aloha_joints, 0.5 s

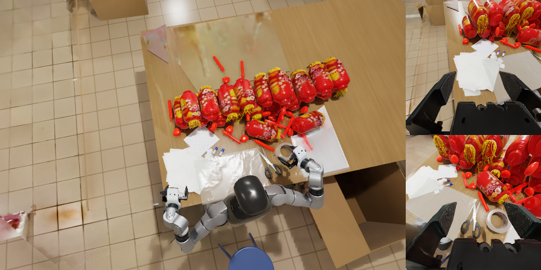R joints 37 -63 -97 -34 64 83 57, 165 -277 234, 73 32 -60, 38 -93 -4, 82. L joints 35 64 99 -35 -57 85 -64, 165 282 232, 75 -31 -58, -36 -93 5, 82. Camera 46 196 1346, 28 -9 -95, -30 -95 0
[0.612, 1.122, 1.731, -0.613, -0.999, 1.484, -1.112, 1.00, 0.640, -1.098, -1.687, -0.598, 1.116, 1.445, 0.997, 1.00]

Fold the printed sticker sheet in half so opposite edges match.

[0.262, 1.155, 1.404, -0.600, -1.397, 1.607, -0.424, 0.90, 0.640, -1.098, -1.686, -0.598, 1.116, 1.445, 0.997, 1.00]
